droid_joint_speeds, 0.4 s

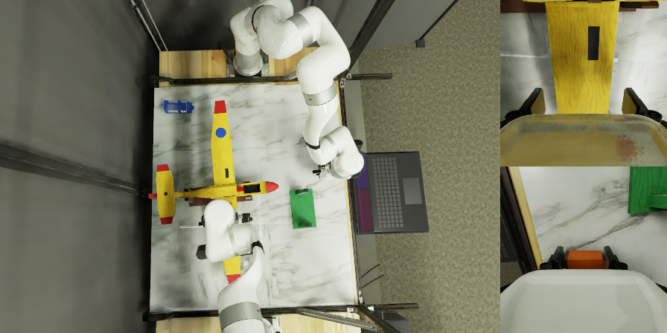R joints 32 35 -80 0 45 214, -302 -42 29, 0 -1 -100, 100 -7 0, 54. L joints 13 -4 -50 -1 59 190, 91 134 157, -1 9 -100, -100 -6 1, 88. Camera 16 134 1284, -1 -17 -98, -100 3 0

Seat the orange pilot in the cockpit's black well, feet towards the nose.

[-0.08, -0.55, 0.36, 0.16, 0.21, 0.18, 0.85, 0.00, 0.00, 0.00, 0.00, 0.00, 0.00, 0.00]
